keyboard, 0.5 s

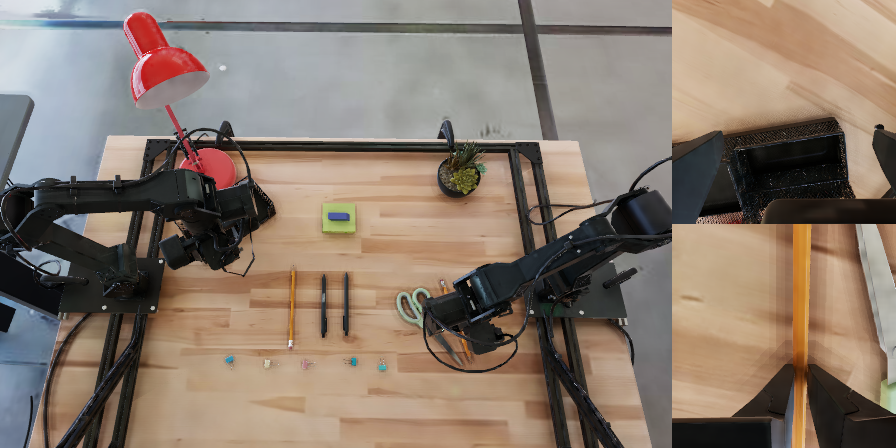R 259 1010 232, 0 100 0, -97 0 -25, 7. L -244 917 363, 1 100 1, -87 1 -49, 79. Camera 1029, 0 91 41, 100 0 0

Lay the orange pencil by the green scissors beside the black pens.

R> a53 r35 w10 e4 x5
